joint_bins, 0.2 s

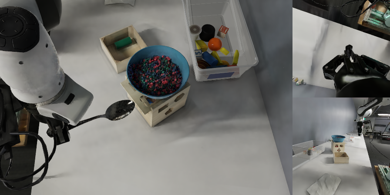R joints -15 -7 -29 -120 -8 112 -57, 350 -377 231, -8 -3 -100, -29 96 0, 21. Camera 533 -614 842, 3 45 -89, 100 -7 0

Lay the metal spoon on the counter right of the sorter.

123 139 115 123 139 145 104 0
